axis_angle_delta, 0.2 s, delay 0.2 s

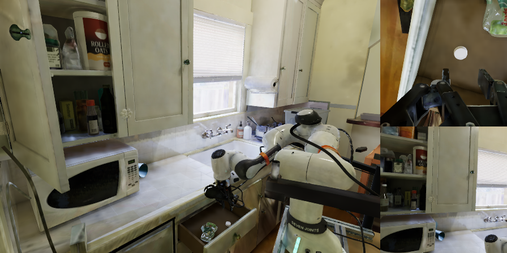R 347 -91 -49, -8 -24 -97, 100 2 -9, 42. Camera 1 806 632, 53 -81 -24, -84 -55 0

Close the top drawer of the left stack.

position: -5.0 4.8 0.7; rotation: -0.17 0.30 0.94 22.8; gripper: 4.2
